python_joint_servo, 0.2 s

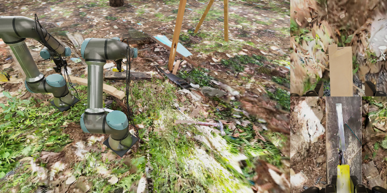R joints 123 -53 84 -128 -90 -92, 535 201 118, 10 8 -99, -81 -57 -13, 25. L joints 128 -90 139 -139 -94 110, 211 617 94, 6 -4 -100, 95 31 4, 71. Camera -418 -825 1040, 59 45 -67, 61 -79 0
right.servo_j([2.144, -0.933, 1.472, -2.239, -1.563, -1.608])
right.gripper.move(0.025)
left.servo_j([2.233, -1.576, 2.428, -2.434, -1.638, 1.921])
left.gripper.move(0.071)

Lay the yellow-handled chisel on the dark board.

right.servo_j([2.147, -0.910, 1.468, -2.258, -1.564, -1.605])
right.gripper.move(0.000)
